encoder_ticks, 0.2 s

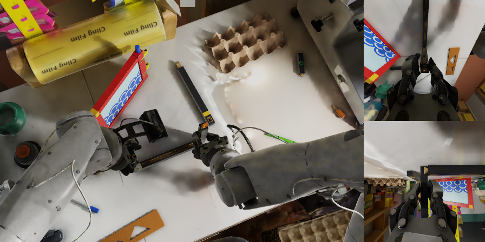R joints 58 -71 -64 -130 -90 -32 29, 432 -155 53, 66 3 -75, -3 100 2, 19. L joints 133 72 -141 -87 -24 -36 -49, 433 32 141, 1 -26 -96, -100 -4 0, 19. Camera 200 2 1063, 28 -12 -95, -39 -92 0
2705,1239,1315,570,1020,1689,2375,19,3562,2867,446,1058,1774,1633,1491,19

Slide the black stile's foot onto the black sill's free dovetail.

2701,1239,1322,563,1041,1682,2394,4,3562,2867,446,1058,1774,1633,1491,4
